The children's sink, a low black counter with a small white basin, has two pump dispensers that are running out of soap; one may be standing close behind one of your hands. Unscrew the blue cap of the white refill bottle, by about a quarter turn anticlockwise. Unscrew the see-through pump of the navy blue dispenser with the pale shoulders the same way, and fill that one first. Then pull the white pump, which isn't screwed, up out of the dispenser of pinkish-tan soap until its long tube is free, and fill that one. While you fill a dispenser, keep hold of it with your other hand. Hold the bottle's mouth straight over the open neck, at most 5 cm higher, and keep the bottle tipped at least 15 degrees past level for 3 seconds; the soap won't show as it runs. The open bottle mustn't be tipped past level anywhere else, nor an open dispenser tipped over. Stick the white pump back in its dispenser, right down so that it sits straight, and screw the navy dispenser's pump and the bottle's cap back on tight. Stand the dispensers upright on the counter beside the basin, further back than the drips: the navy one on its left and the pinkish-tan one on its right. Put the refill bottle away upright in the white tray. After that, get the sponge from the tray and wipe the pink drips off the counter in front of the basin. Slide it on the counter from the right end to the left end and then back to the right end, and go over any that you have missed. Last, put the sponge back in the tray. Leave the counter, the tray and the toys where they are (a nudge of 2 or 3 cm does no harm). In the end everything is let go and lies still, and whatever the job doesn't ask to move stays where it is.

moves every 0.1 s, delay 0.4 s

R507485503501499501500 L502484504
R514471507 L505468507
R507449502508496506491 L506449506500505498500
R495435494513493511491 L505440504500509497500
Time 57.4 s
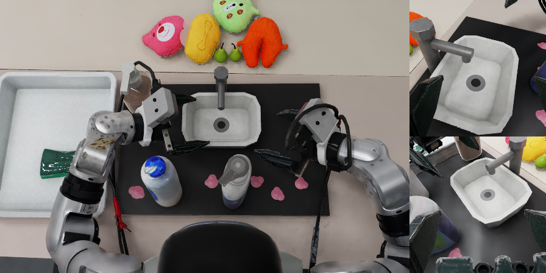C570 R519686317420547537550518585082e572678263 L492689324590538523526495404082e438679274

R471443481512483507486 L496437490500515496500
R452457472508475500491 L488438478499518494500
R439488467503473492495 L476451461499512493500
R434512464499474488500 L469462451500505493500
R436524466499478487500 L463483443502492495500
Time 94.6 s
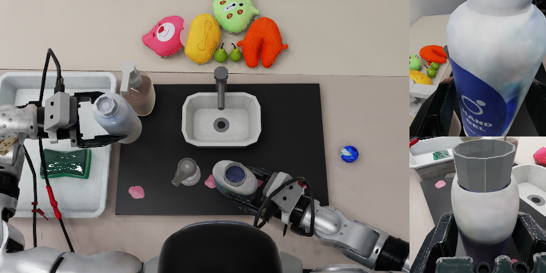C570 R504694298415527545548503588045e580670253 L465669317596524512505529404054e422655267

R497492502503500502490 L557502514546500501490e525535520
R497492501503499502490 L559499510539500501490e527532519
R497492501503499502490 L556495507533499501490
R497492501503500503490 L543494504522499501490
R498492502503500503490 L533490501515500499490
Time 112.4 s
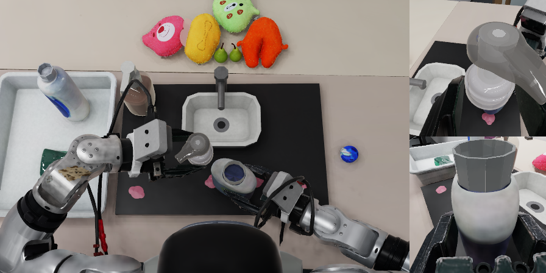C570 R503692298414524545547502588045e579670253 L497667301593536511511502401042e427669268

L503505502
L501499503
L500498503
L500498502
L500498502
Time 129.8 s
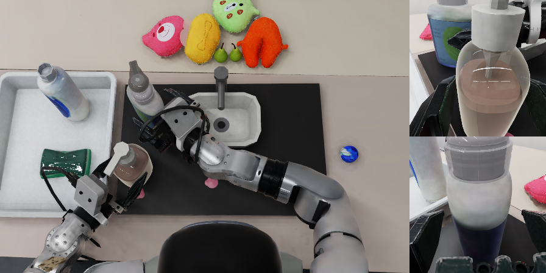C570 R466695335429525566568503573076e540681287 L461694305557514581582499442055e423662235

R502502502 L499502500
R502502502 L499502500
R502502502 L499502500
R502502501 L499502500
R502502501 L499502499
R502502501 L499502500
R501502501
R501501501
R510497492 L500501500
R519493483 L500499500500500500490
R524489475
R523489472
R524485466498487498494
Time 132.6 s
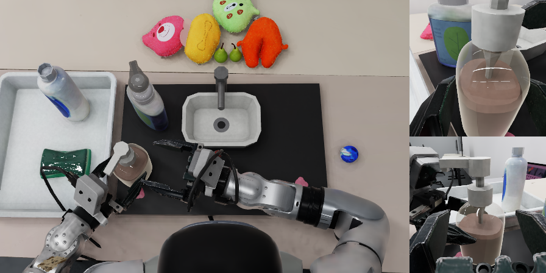C570 R468683304403498525525501597064e555684279 L460694306557514581582500442055e423662235

hold
hold
hold
hold
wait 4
R487500503
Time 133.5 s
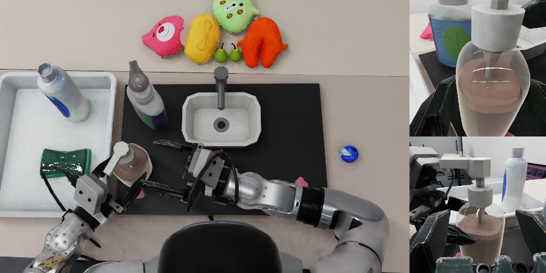C570 R468683303403499525525501597064e554684279 L460694306557514581582500442055e423662235

R473499507
R469499509
R473502510
R485504507
R494503504
R500502502500500499460
R499500500500500500460
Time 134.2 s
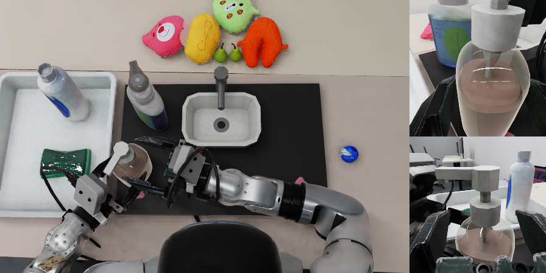C570 R458682305403498525525501597064e547685281 L460694306557514581582500442055e423662235

R499500500500500500466
R500500500500500500484
R500500500500500500485
R500500500500500500485
hold
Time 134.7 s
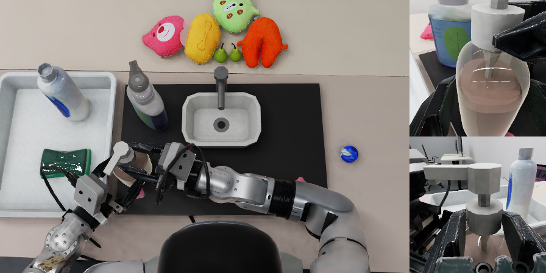C570 R456683306403499525525502597032e544685282 L460694306557514581582500442055e423662235

hold
R500492500
R500484500
R500473500
R500467500
R500461500
R500457500
R501454500
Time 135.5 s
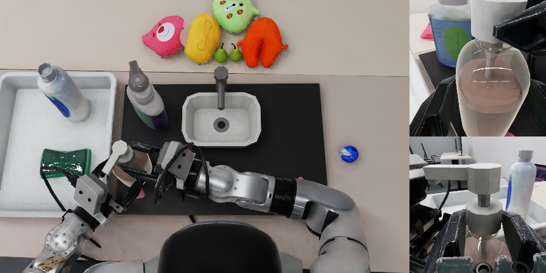C570 R456679306403499526526501597032e544683284 L460694306557514581582499443055e423662235

R501454500
R501462500
R501470501e493489508
R501483500e495496503
R501491501
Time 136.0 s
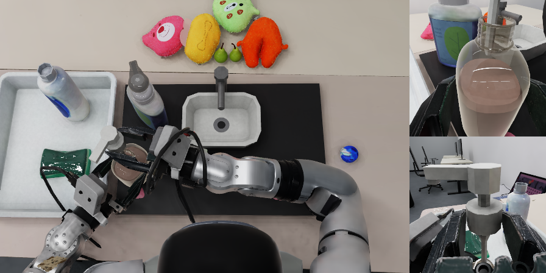C570 R456661306403499525525500597032e543676290 L460694306557514581582499443055e423662235

R501495502
R501496502
R501497502
R501497502
R500497501
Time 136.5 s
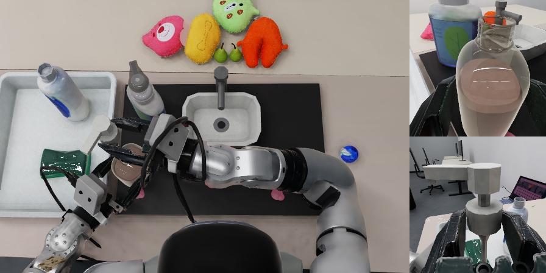C570 R456654306403499525525502597032e543672293 L460694306557514581582499443055e423662235

R500497502
R501497502
R501497502
R501497502
R500497501
R500497502
R500497501
R501498502
R520503505499496492490
R539509508497492484490
R558515508495489475490
R562515502493486471490
R565520502494485468490
R564525504494485468490
R563533507496485468490 L509488499500505500490
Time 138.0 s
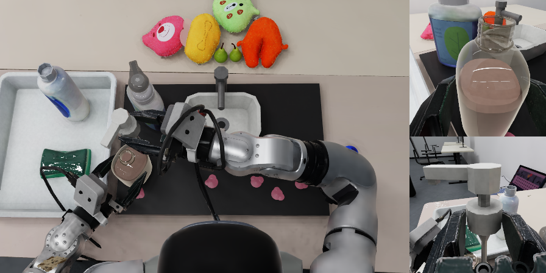C570 R468658310403517520520500598032e552666292 L460694306557514581582499443055e423662235

R562539511498485468490 L517477497500510500490
R560544513501482469490 L539473496500518499490
R559547515504481470490 L555475496502523498490
R558551517507477471490 L566485493501527498490
R557552518509474471490 L568497488499529500490
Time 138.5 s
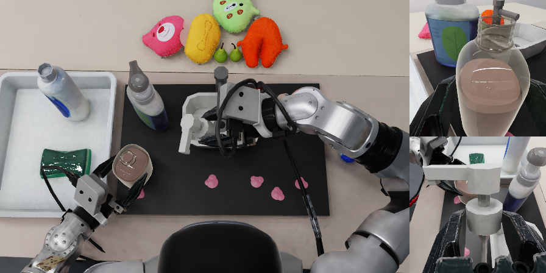C570 R497670311422562495495502600032e566652288 L463692304561517577578500438055e422661238

R554551522512469473490 L568507485497531501490
R552551523514465475490 L567514484497534501490
R547542524515463479490 L562519484497537502490
R541532524515462481490 L555524486497538503490
R530520519513470486490 L537522490497531504490
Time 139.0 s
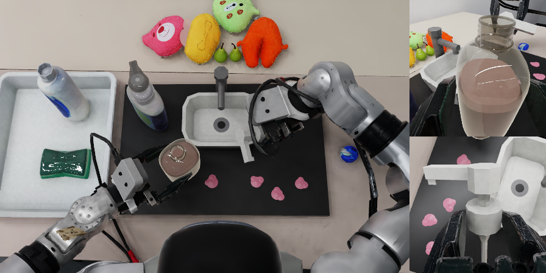C570 R520691317459589480458501591032e565651288 L489685303587512547548501412055e423666250

R522513514512477489490e491492506 L523517493498525503490
R512511508508488494490e496491503 L509516497499513502490
R507514503503495497490 L504514500500506500490
R505511501 L502507501
R503504502 L502503502
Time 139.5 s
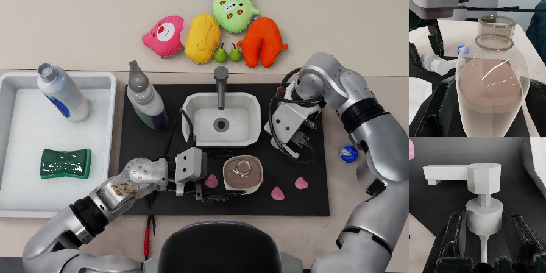C570 R534705326492599488419501559032e558656293 L511692298599515497497498400055e433679267

R503502502500502499533 L502502501500500501527
R503502502500502499533 L502502501500500501527
R503501502500502500523 L502500501500500500520
R503500502500502500505 L502499502
R503499501 L502499502
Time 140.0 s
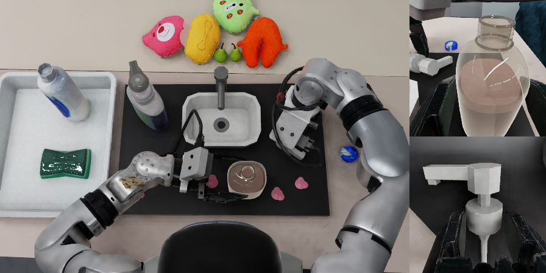C570 R534709326495599490415501553040e557654294 L512695297599514492492499400062e436681269

R502499502 L502499501
R502499502 L502499501
R503499502 L502499501
R503499501 L502498502
R502499501 L502498502
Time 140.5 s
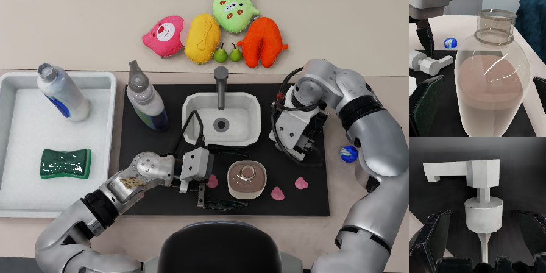C570 R534709326495599489416501554063e557655294 L512695297599514492492499400081e436681269

R503499501 L502498502
R503499502 L502499502
R504499502 L502498502
R504498502 L502499502
R503498502 L502498501
R503499502 L501498501
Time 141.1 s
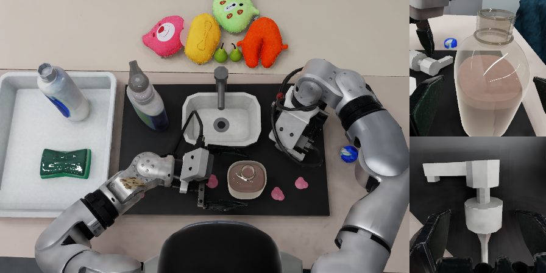C570 R534709326495599489415501553063e557655294 L512695297599514492492499400081e436681269

R503499502 L501499501
R502499502 L501499501
R502498501 L501499501
R503484503 L487495502
R504470504 L472492503
R505466504504513498500 L465487506500493498500
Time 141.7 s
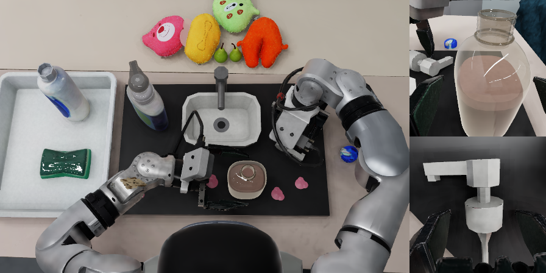C570 R534709326495599489416501553063e558654293 L512695297599514492492499400081e435680268

R505471501506524497500 L467485508500487496500
R503478496509535492500e520470485 L464483516502473493500
R500482493511540488500e511470489 L459481525503461492500
R500487486509545485507 L450480531505455492500
R500492481506548485507 L443479534507453493500
R495491476503550492509 L434483535506452497500
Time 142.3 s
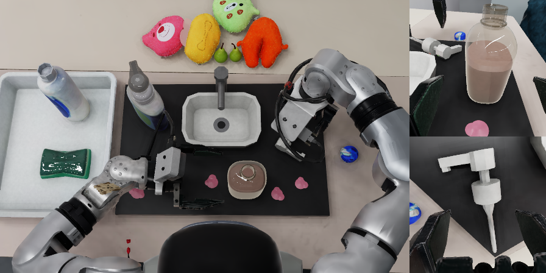C570 R537697327498600498429501571063e561647291 L497694300599514508508496400081e428675260

R490492471501550498506 L428485534504452500500
R485495466500543515509 L424492530497459505500
R480496465501534528507 L422497526491466508500
R482496470504521540505 L421498526490477507500e493476500
R480492479509510544500 L421499528492485504500e497488506
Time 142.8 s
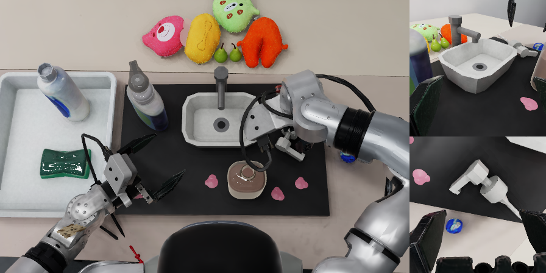C570 R533693318516599501488501599074e563642289 L471690312569509572573498431081e423667245

R484488488514503547500e545524433 L422497528495491502500
R483484493516497548500e537503426 L425497526496493502500
R484480497516494550500 L440498519498495501500
R483479500515491552500 L453502512497496501500
R492477505516493548500 L472505504497497500500
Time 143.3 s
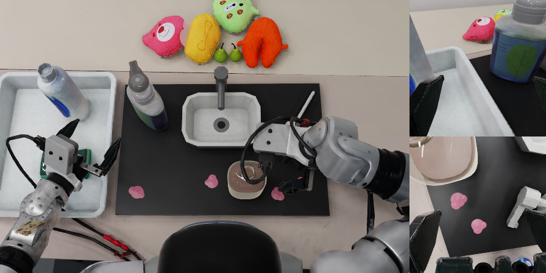C570 R527697302463593500520508598081e574656277 L439690324541523588591499458081e420659244

R499482503514494543500 L485503501498497500500
R504489500509496532500 L494501499
R506495498505498522500 L496499500
R505499497501500511500 L496499500
R503500498499501505500 L496498501
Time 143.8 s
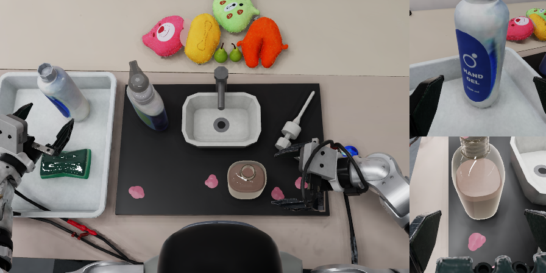C570 R522693298410542505508505600081e581663255 L423690329537525589592499462081e420661249

R502500498 L496498501
R502501499 L496498501
R502501499 L496498501
L496498501
L496498501
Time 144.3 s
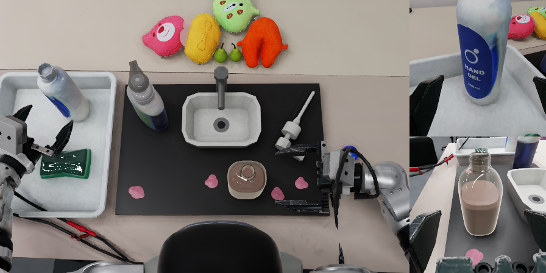C570 R523691298403524505506501600081e579671252 L422690329537525589592499462081e420661249

L496498501
L496498501
L497498501
L498498501
L499498501
L499498500
hold
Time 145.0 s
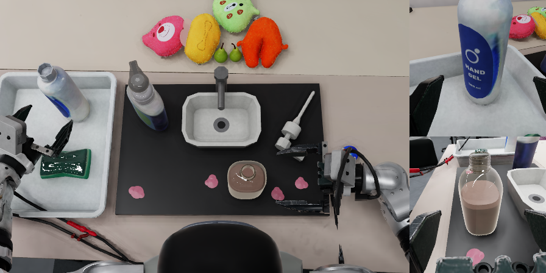C570 R523691298403523506506502600081e579671252 L422690329537526589593498462081e420661249

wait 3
R489502500 L503502510
R479505501501499500500 L507503521
R471507501 L510508527
R470509501 L511513526497500501500
R474509500 L509513521497500502500
R478507500 L508512518497500502500
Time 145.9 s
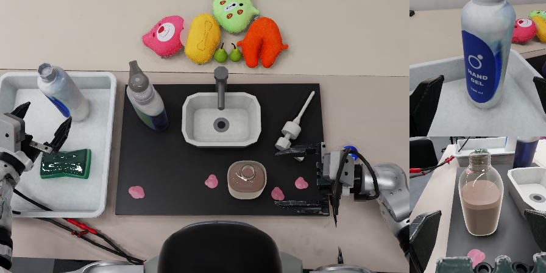C570 R520692298403523506506502600081e579672252 L423688333537522590593499462081e421662252

R487504499 L504509509497500501500
R493502499 L503506504
R497501499500499499460 L502503501499501501460
R497500500500499500460 L503501501500501501460
R497499500501499500472 L503501501500501501471
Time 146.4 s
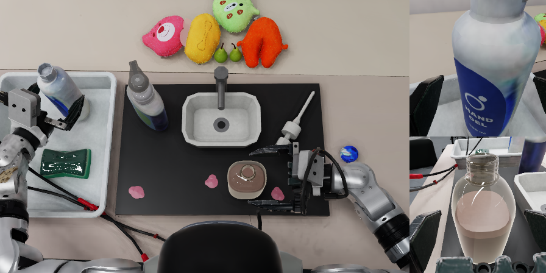C570 R511695299403523505506502600081e576676255 L426691343536524590593498463081e423667260

R498499500501499500485 L504500501500501500484
R498499500501499500485 L504500501500501500484
R498499500501499500486 L504500501500501500484
R498499500 L504501501
R498499500 L504501501
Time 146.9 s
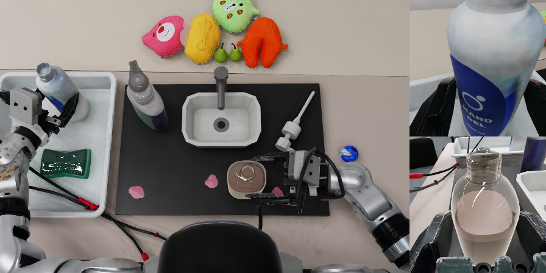C570 R510695298403524505505503600055e576677256 L426692342536525590593498463055e423666260

R498498500 L503486501
R498497500 L503471501
R498497500 L515454497501511500490
R499497500 L525445493502521499490
R499497500 L541451482501535498490
R499497500 L551457474501543498490
R499497500 L553465465501546499490
R499497500 L550471461499545501490
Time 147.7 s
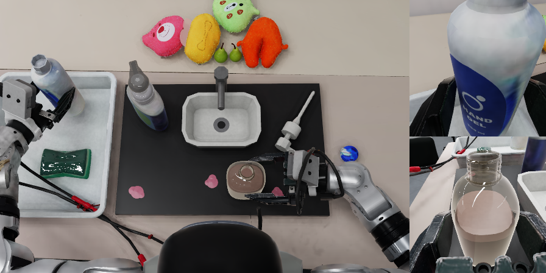C570 R510695298403524504505503600055e576677256 L429680341544528585589499454055e421660260

R500497500 L549473458499543501490
R500498501 L548472458499541501490
R500498501 L551476460511536503490
R500497501 L553478464523532504490
R499497501 L554488474537523504490
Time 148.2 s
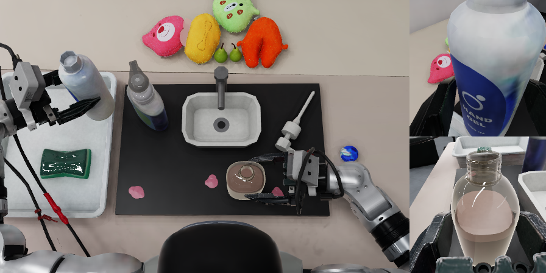C570 R510695298403525504504503600055e576677256 L451662328589523540541499409055e421654265

R499498501 L553495485545514502490
R499498501 L553508497550505501490
R499498501 L553514504552501500490
R499498501 L554524510550497501490
R499497501 L555531513547495502490
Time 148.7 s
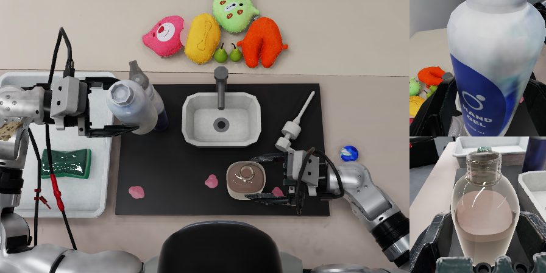C570 R510695298403525504504503600055e576677256 L473657315597523508500532405055e423657268

R499498501 L556533512541495504490
R500498500 L556531510537496504490
L547521505528498504490
R500498500 L538511501521501503490
R499498500 L522503498512502502490
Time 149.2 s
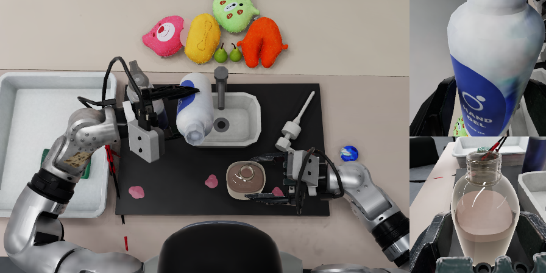C570 R510695298403525504504503600055e576677256 L497668321596513526503585448055e430671272

R500498500 L512499497506502501490
L506496497503501500490
L505494497
L505494496502502498490
L505494496502502498490
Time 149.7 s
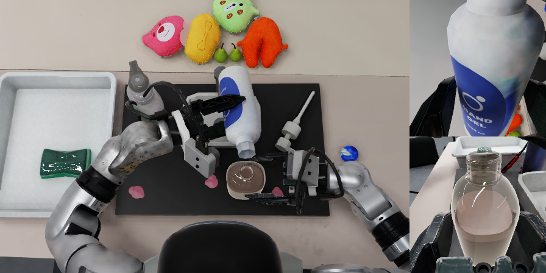C570 R510695298403525504504503600055e576677256 L510675323594510531499596473055e439679275

L505494496502502498490
L505495496501502498490
L505495496501502498490
L505495496501502498490
L505495496501502498490
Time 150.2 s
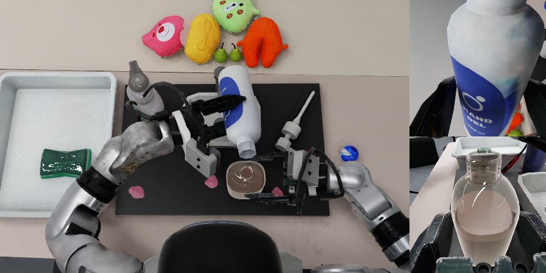C570 R510695298403524504504502600055e576677256 L510675323594510532499596473055e439679275

L505495496501502498490
L505495496501502498490
L504495496
L503496497
L502497499
L502498500
L502498500
L501498500
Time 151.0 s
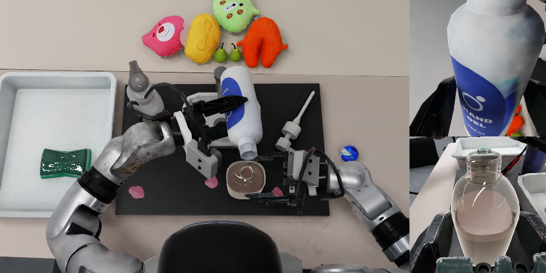C570 R510694298403524504504502600055e576677256 L511675322595509531500596474055e439679276

L501498500
L501498500
L501498500
L501498500
L501498500
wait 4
R500499500 L498496496511501501490
R500498500 L496493492521500502490
L496490492530500503490
L497489495532500503490
L498487496532500504490
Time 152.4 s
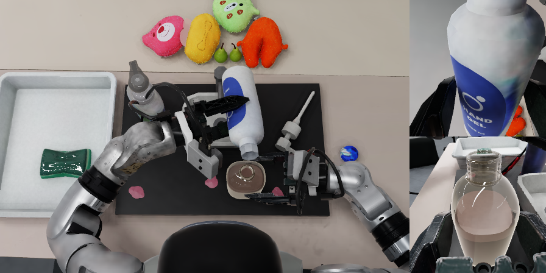C570 R510694298403524504504502600055e576677256 L511673322595507531500597476055e439679276

L498486495532499504490
L499487495528499504490
L499490496523499503490
L498496499513499503490
L498499501506499502490
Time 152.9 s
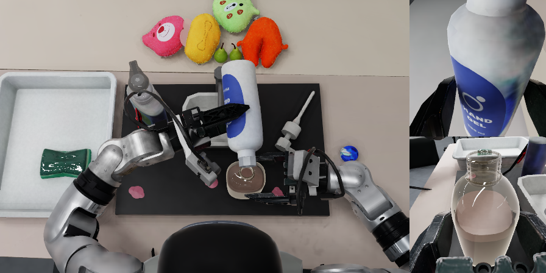C570 R510694298403524504504502600055e576676256 L511667319595496530497598522055e438679275

L498501502
L498501502
L498501502
L498501502
L498501502
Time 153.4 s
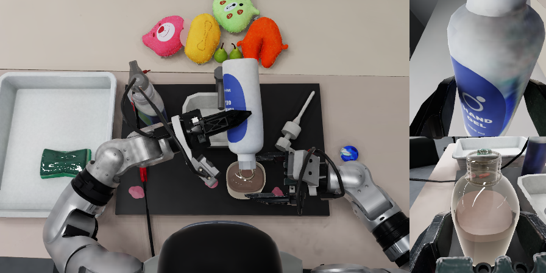C570 R510694298403524504504502600055e576676256 L511664318595492529495591540055e438679275

L499501502
L499501502
L499501502
L499501501
L499501501
L499501501
L499501501
L499501501
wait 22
L499507503490500499490
L499514505480500498490
R500502500 L499519507468500497490
R500504500 L500521506463500497490
R500504500 L501516503463500496490
R499503499 L501512501466501496490
R499502499500500500529 L502508499474501496490
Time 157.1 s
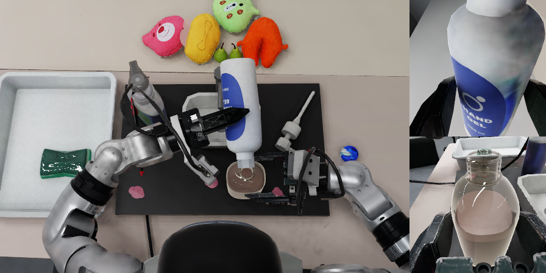C570 R510694298403524504504502600055e576676256 L510668320595498531495597523055e438679274

R499502499500500500529 L502505499480501497490
R499502499500500500520 L499496496476502497490
R499503499 L497487492470503497490
R512499498 L493477487462504496490
R524496497 L490472485457504496490
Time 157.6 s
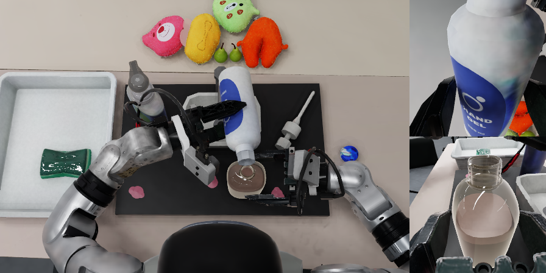C570 R510694299403523504505501600078e576676255 L510674321595508532499598479055e437679274

R534492498 L487476482454505496490
R537489500499502500500 L484481480453506496490
R548494505500514503489 L480491477453507498490
R558500510501525507489 L477497476453508499490
R563511516500533498488 L472510473456511500490
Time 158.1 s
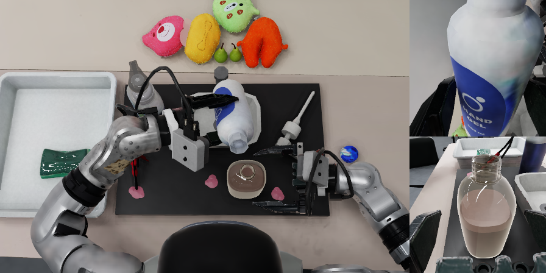C570 R516692298403524504504501600081e577674252 L506667316596520521500571429055e433674275

R564517521498535487493 L467520472458513500490
R563526521494531482500 L466534473473517501490
R563529522493526483500 L467541474488521500490
R561530518493518487500 L477542481499521499490
R559531513492512490500 L486539488501519500490
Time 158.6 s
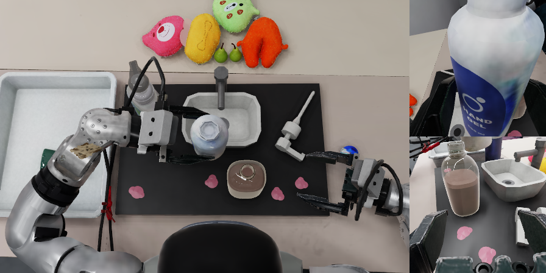C570 R540695301411526537539504592066e580668244 L494669304596526491489508401055e429669272

R546526506493507494500 L493530494501512500490
R536523500493505496500 L496525498501505501490
R521516495495502498500 L497514500e499498501
R511511495496501498500 L499507500e497495502
R505508494496501498500
